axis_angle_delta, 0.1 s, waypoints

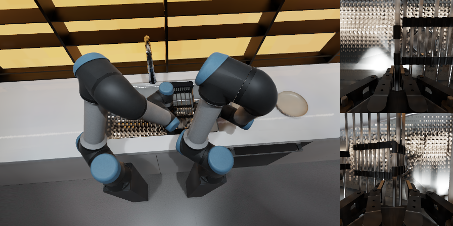R 381 -241 -16, 14 42 -90, 1 -91 -42, 34. L 381 -37 -34, 0 0 -100, 1 -100 0, 8. Camera -197 -16 1027, 48 -3 -87, -7 -100 0

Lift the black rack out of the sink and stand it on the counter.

right position: 0.0 0.1 -0.2; rotation: -0.33 -0.85 0.42 0.1
left position: 0.0 0.0 0.0; rotation: 0.51 0.46 -0.73 0.1; gripper: 0.0
